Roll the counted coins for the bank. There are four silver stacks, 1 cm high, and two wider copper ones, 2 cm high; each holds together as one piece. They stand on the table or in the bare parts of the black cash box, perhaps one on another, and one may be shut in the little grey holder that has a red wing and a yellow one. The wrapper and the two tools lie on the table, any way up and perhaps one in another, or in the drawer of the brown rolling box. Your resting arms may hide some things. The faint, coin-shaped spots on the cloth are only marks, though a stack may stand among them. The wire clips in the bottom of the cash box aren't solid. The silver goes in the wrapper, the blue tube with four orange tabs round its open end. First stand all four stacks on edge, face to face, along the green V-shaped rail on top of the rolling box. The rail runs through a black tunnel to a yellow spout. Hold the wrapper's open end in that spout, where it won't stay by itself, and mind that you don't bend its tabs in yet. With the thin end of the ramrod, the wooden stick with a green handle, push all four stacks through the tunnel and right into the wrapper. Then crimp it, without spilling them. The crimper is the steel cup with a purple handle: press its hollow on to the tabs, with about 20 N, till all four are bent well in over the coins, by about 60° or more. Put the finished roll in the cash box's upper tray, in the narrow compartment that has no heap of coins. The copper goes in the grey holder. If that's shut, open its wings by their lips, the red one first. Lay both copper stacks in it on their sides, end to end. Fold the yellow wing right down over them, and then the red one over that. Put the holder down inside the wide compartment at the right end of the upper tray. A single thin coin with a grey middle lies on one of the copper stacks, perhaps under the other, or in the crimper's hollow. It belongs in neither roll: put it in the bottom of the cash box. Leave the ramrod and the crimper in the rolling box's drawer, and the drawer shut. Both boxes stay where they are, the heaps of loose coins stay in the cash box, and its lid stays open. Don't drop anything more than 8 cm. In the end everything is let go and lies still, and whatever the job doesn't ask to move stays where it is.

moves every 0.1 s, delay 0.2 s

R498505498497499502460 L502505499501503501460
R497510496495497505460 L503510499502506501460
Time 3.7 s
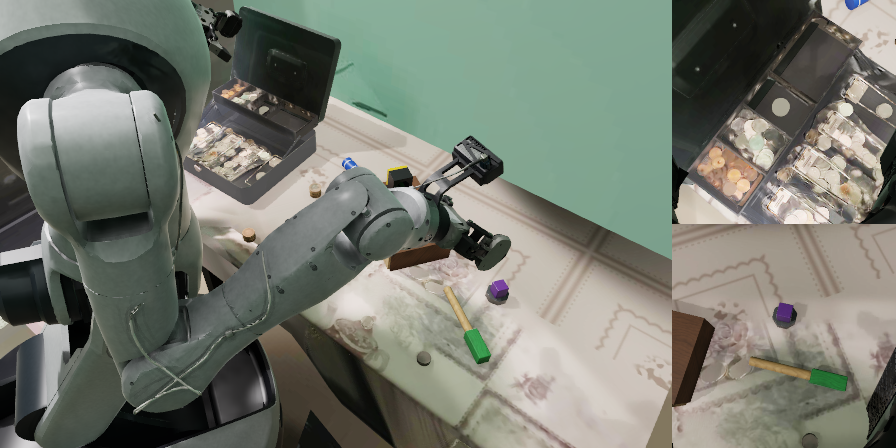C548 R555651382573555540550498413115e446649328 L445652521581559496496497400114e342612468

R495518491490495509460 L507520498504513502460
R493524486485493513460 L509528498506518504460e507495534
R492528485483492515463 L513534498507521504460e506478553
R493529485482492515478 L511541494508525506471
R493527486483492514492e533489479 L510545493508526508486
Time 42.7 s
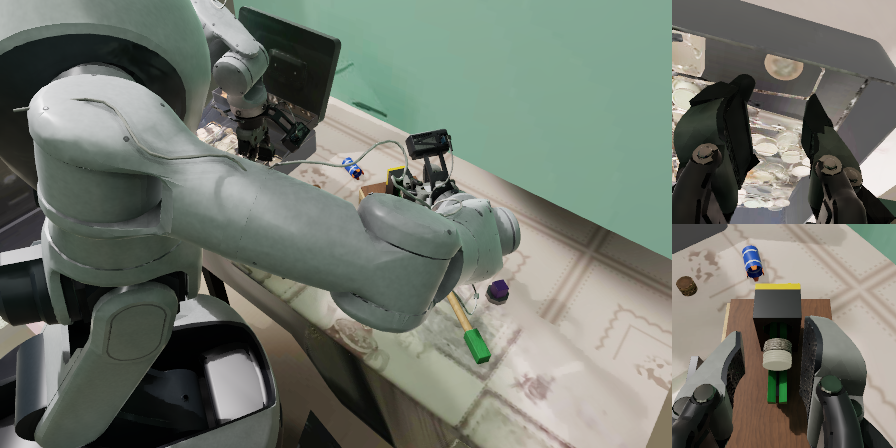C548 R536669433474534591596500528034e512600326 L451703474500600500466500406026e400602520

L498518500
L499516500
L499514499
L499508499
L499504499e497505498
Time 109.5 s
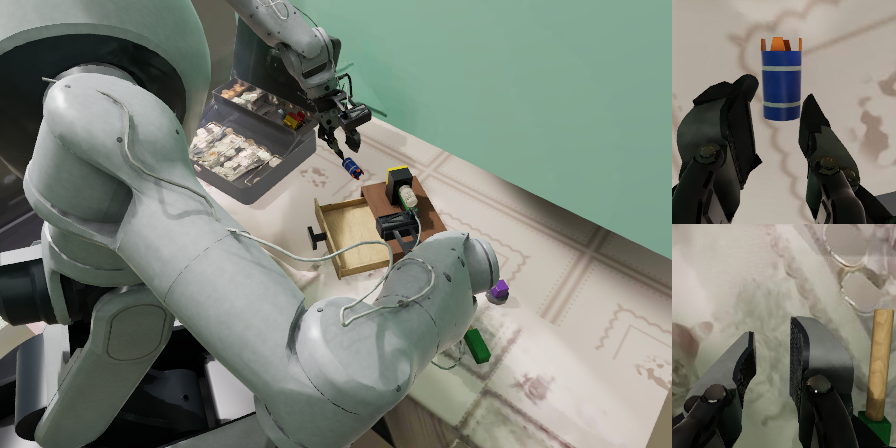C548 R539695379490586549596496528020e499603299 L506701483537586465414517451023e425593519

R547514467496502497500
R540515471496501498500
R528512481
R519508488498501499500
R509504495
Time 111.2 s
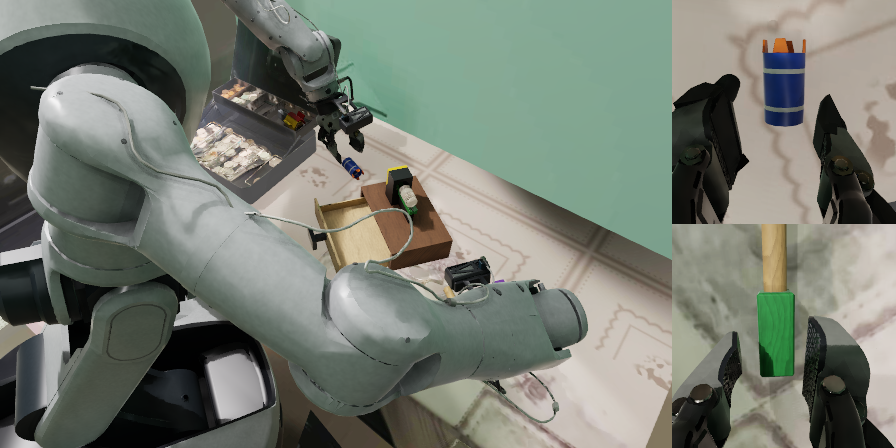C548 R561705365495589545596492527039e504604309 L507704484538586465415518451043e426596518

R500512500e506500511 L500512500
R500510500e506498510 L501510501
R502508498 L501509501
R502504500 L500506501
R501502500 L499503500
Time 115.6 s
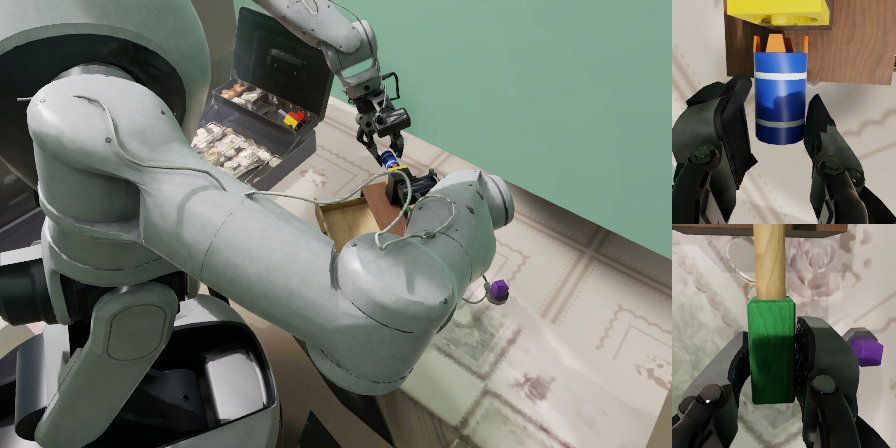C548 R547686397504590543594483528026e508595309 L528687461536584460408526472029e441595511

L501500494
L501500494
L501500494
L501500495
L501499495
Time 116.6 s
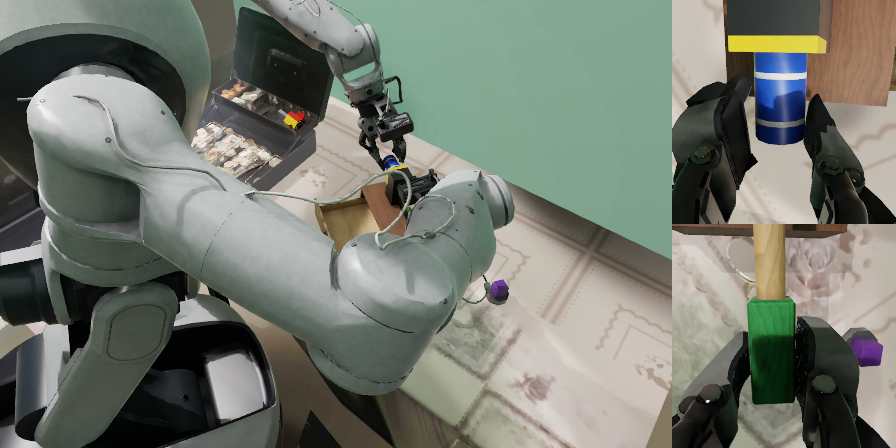C548 R547686397504590543594483528026e508595309 L529687458536585460408526472029e442595509

L500499498
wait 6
L501500499
hold
hold
hold
hold
hold
R499500502 L500500499
R499500504
R498500505
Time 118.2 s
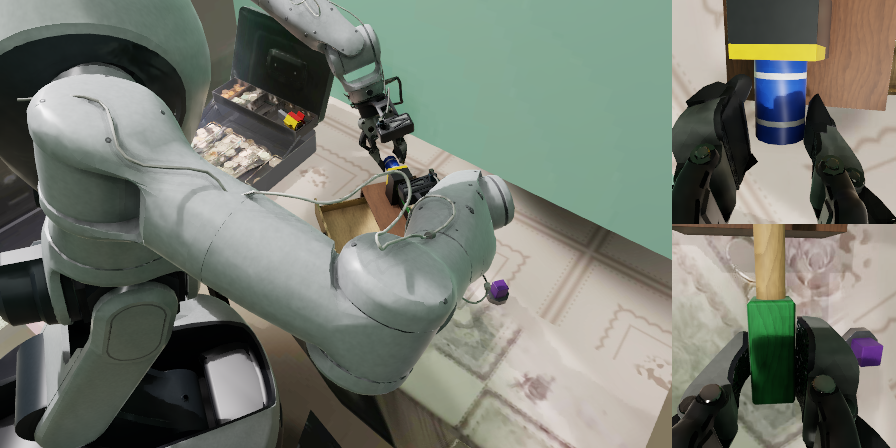C548 R547686397504590543594483528026e508595309 L529686457536584460408526472029e443595509

R499501505 L499500500
R499501503 L499500500
R499501502 L499500499
R499501503 L499500499
R498500504 L499499500
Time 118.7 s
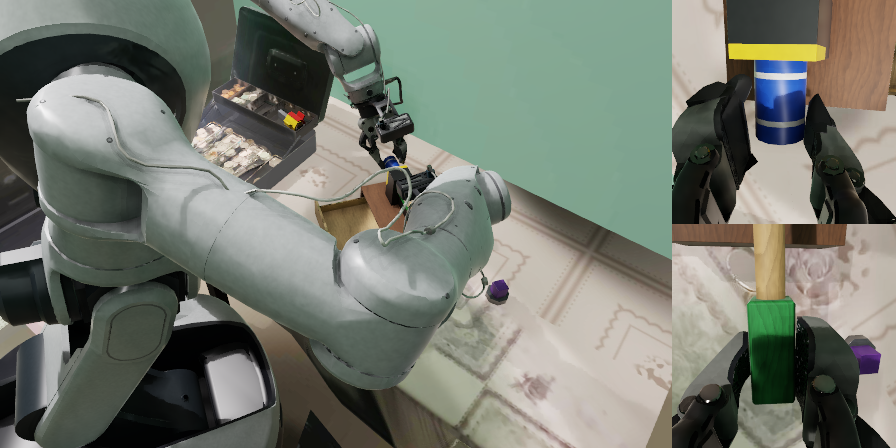C548 R546686399504590543594483528026e508596310 L529686457536584460408526472029e443595509

R498500505 L499500500
R499501503 L499500499
R499501503
R499501503
R498500505
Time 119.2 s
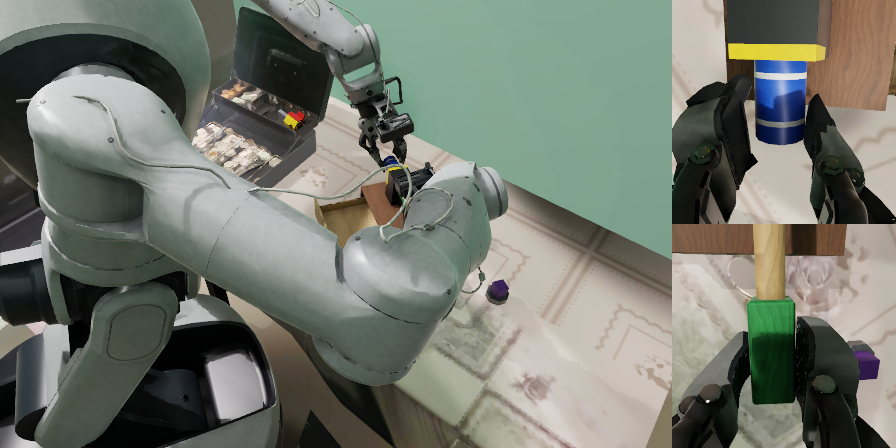C548 R546686401504590543594483528026e509596311 L529686457536584460408526472029e443595509

R498500505
R499501503
R499501503
R499501503
R498501504
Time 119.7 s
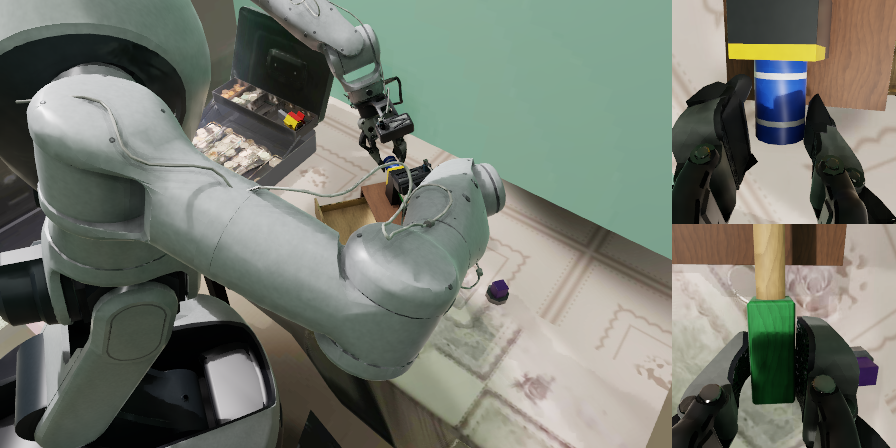C548 R545686403504590543594483528026e509596313 L529686457536584460408526472029e442595509

R498501505
R499501503
R499500503
R499500503
R499500505
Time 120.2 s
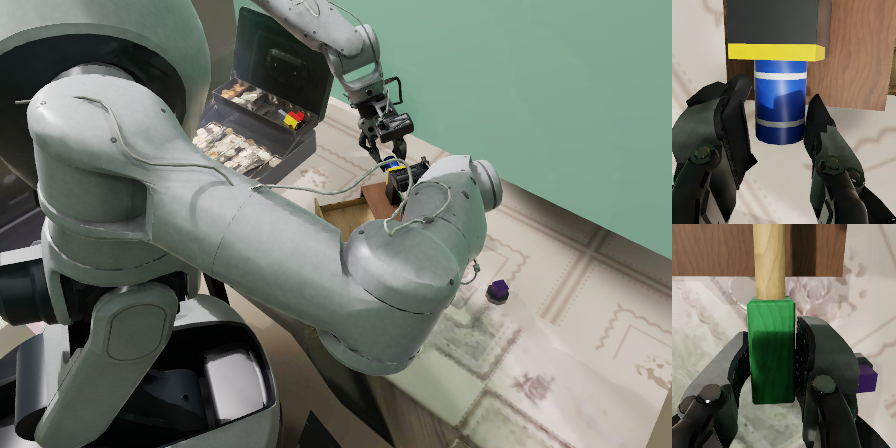C548 R545686405504590543594483528026e510596314 L529686457536584460408526472029e442595509

R498501505
R499501503
R499501502
R499501503
R498501505
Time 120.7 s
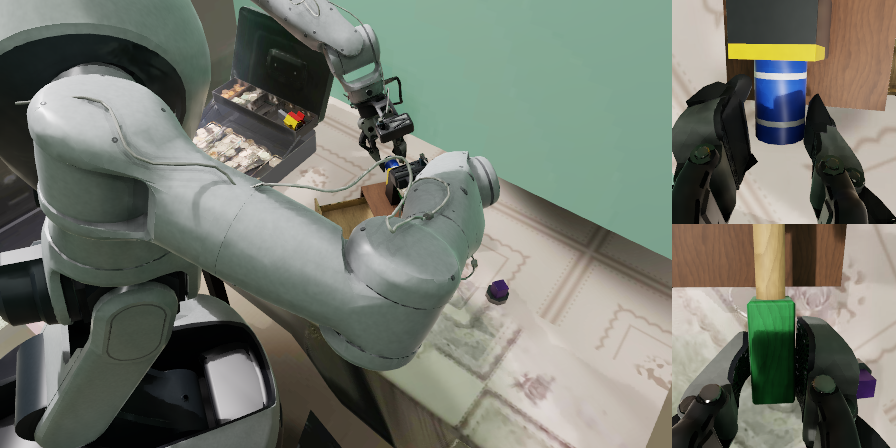C548 R544686407504590543594483528026e510597315 L529686457536584460408526472029e442595509

R498501505
R499500503
R499500502
R499501503
R499501505
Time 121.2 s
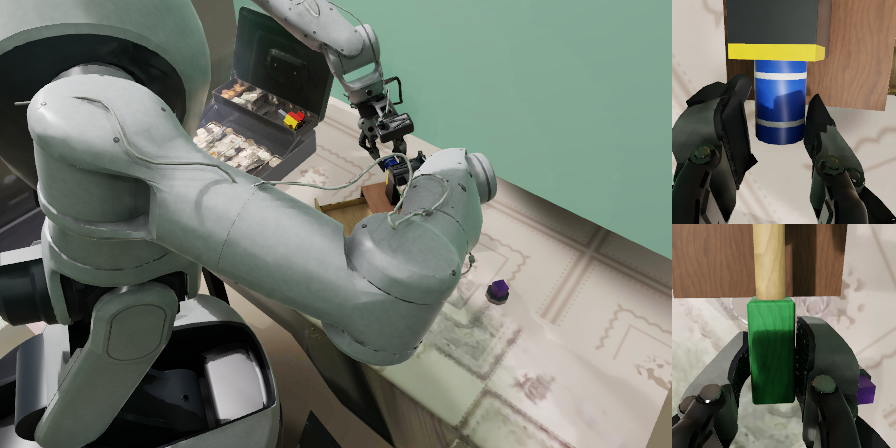C548 R544686409504590543594483528026e510597316 L529686457536584460408526472029e442595509

R498501505
R499500503
R499500503
R499501504
R499501505
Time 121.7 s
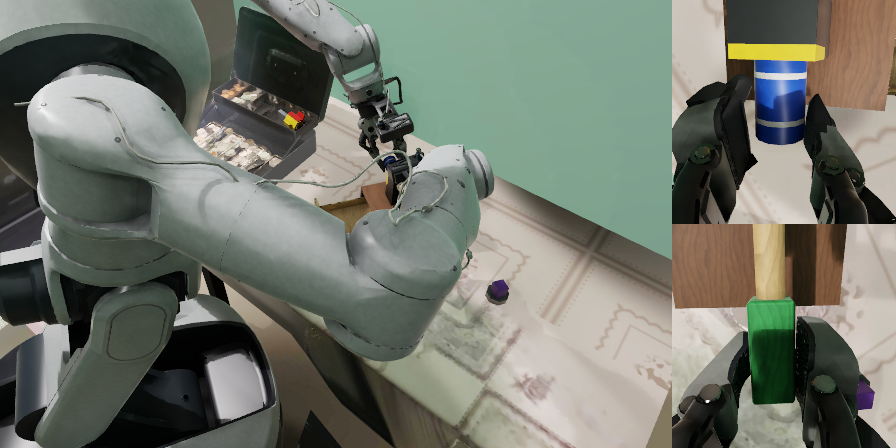C548 R543686411504590543594483528026e511598318 L529686457536584460408526472029e442595509

R498501504e499505501
R499500502e498505499
R498501503
R498501504
R498501505
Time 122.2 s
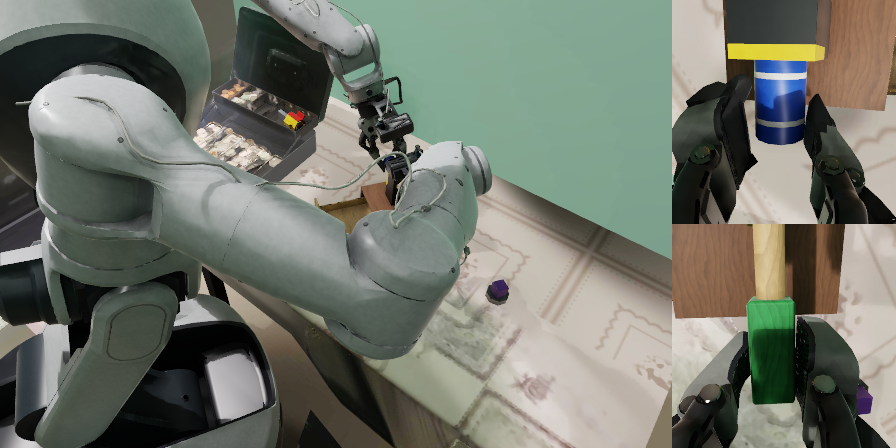C548 R543685413504590543594483528026e511599319 L529686457536584460408526472029e442595509

R498501504
R499501502
R499501503
R499501504
R498500505
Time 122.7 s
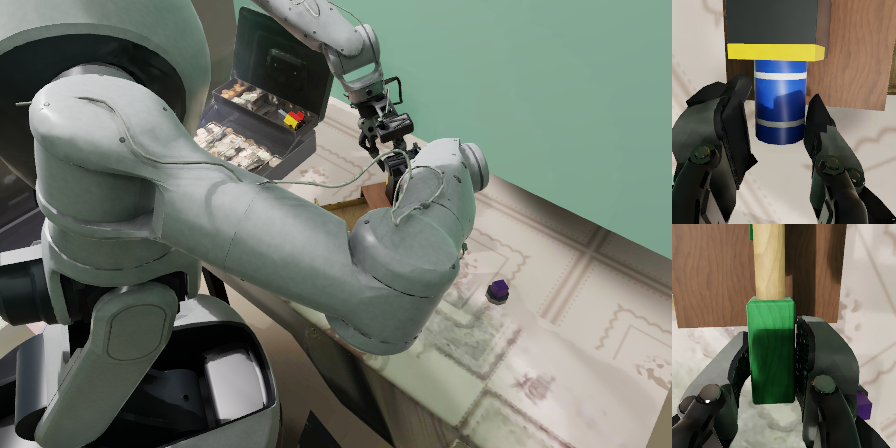C548 R542686415504590543594483528026e511599320 L529686457536584460408526472029e442595509

R498500504
R499501503
R499501503
R499501504
R498501505
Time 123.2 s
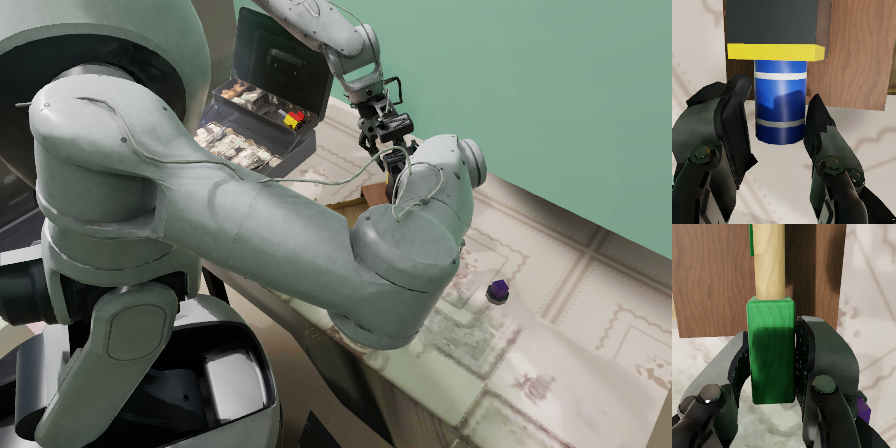C548 R542686416504590543594483528026e511599322 L529686457536584460408526472029e442595509

R498501505
R499501502
R499500502
R499500503
R498501505
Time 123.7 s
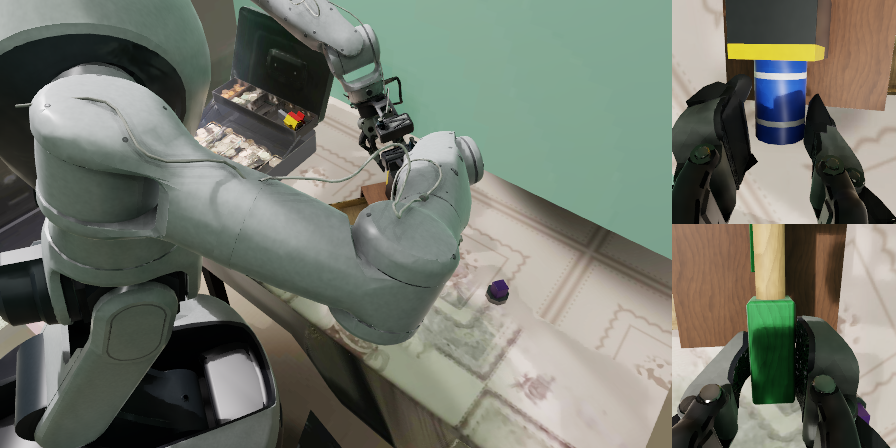C548 R541686418504590543594483528026e512600323 L529686457536584460408526472029e442595509

R499501505
R499501504
R499501504
R498501504
R498500504
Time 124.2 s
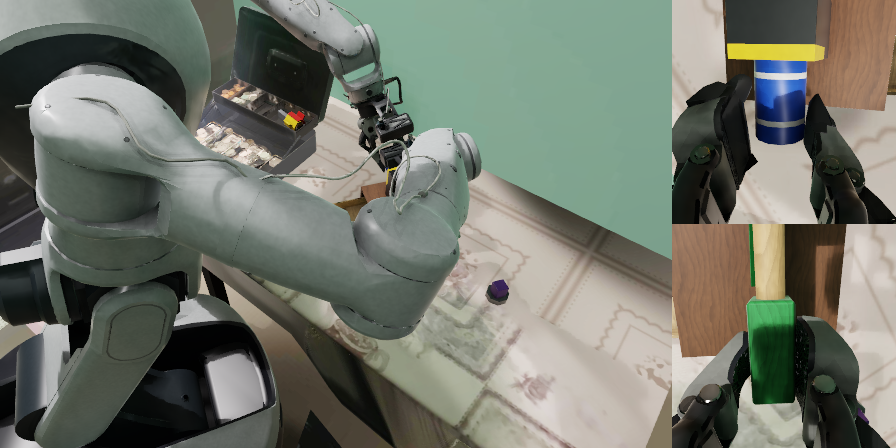C548 R541686420504590543594483528026e512600325 L529686457536584460408526472029e442595509

R498500505
R498500505
R500500500 L500500500
R500500500
hold
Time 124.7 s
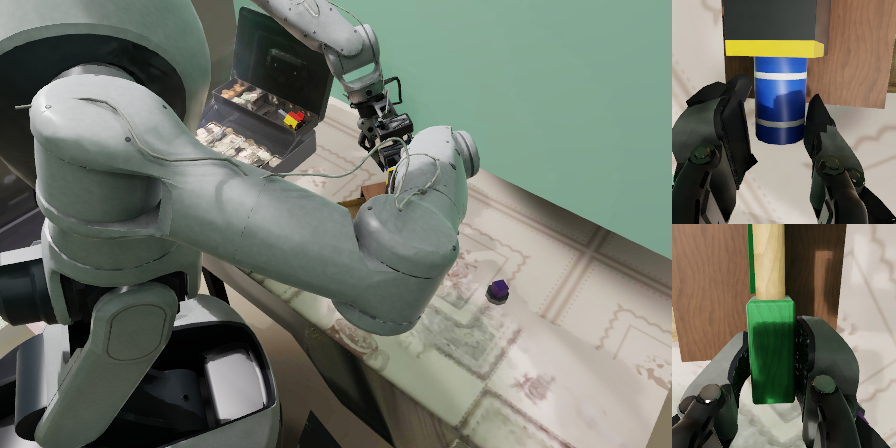C548 R541686421504591542594483528026e512600325 L529687458536585461408526472029e442595510

hold
hold
R502500493 L499500505
R504500485 L497500510
R507500476 L496500515
R509501471 L496500517
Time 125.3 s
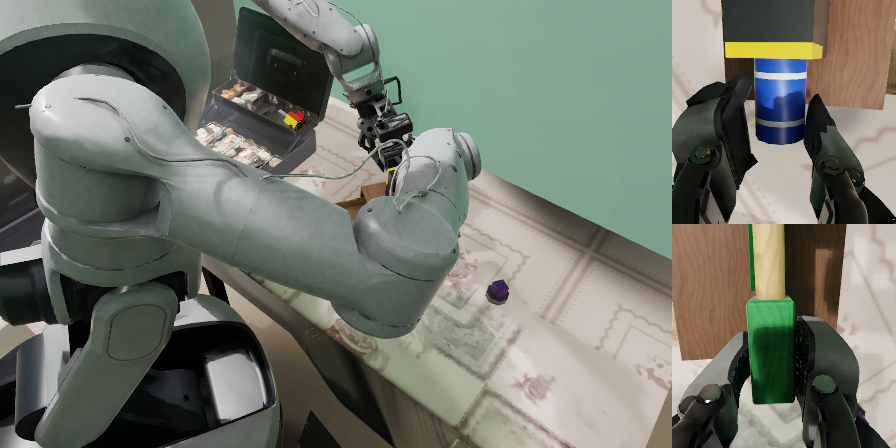C548 R541686419503590543594483528026e512600323 L528686458536584459408526472029e441595510

R509493473 L498488512497499501490
R508484476 L499476507492499501490
R496488487499501501490 L501459504486499501490
R485497495499501502490 L498450503482498502490
R465512505500500505490 L484458498479498502490
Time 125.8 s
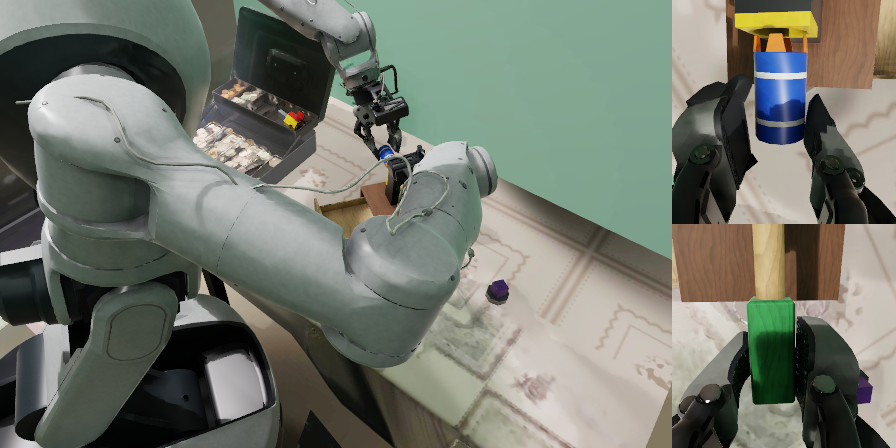C548 R543682408503590543595484528026e510598316 L526677460533579448407519470029e436593514

R453523509499500507490 L469472492478498502490
R442531512499499508490e493525505 L459491489481498504490
R438531516500499509490e492529508 L458499488484499503490
R445529513500500508490 L468502491489499502490e476509506
R455525510499500507490 L479504496493499502490e483507503
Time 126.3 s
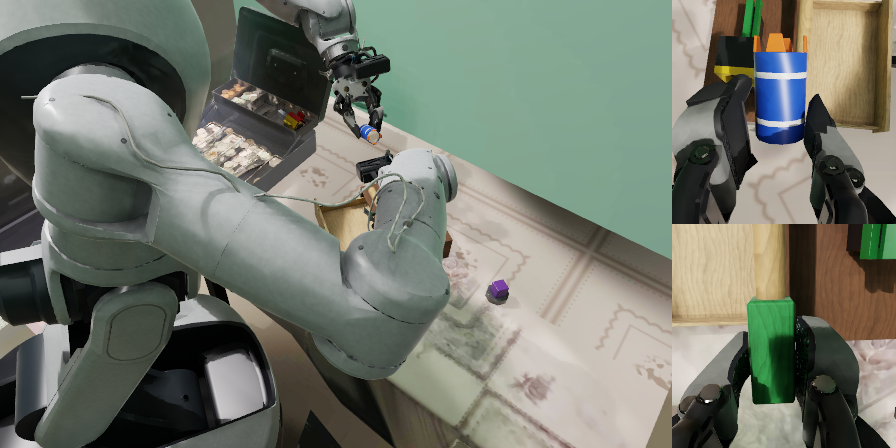C548 R520692414493590543596494527026e508604316 L511663454532556423407503464029e425591520

R474523505499499504490 L491501499497499501490
R490522501 L497502502
R499521498 L501501503
R499519498 L502501504
R498517498 L502501504
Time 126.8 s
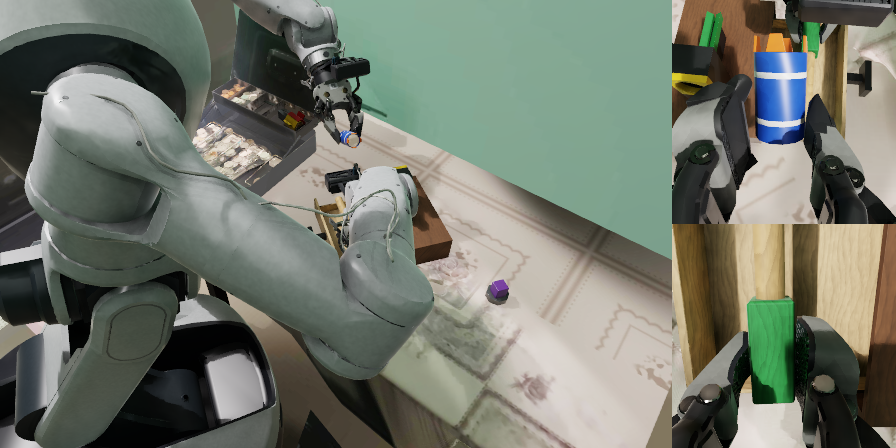C548 R509703417488590543596499527026e506611320 L505664452531551420407499463029e420593521

R498516498 L501501504
R498510498 L501501504e503494501
R498505498 L502501504e503494501
R500501499 L501501503
L501501503
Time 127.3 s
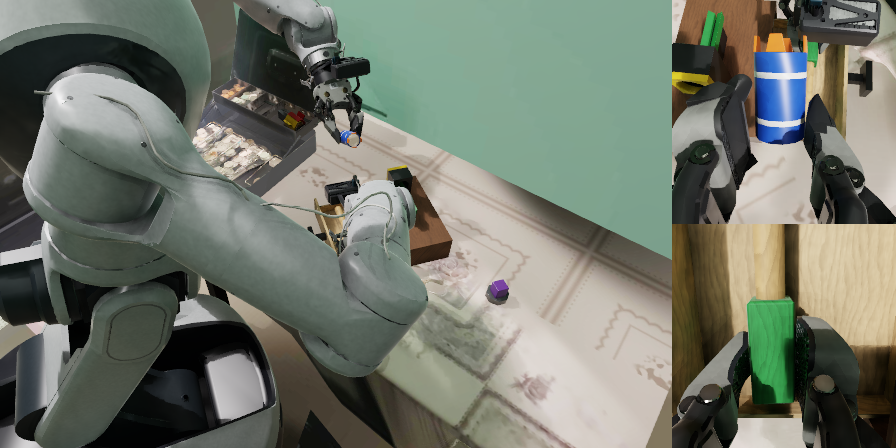C548 R509708417488590543596500527026e505613322 L505664452531552420407499463029e420592521

L501501503
L501501503
L501501503
L501501503
L501501503
L501501503
L501501502
L501501502
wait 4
R500501500500500500514
R500501500500500500507
hold
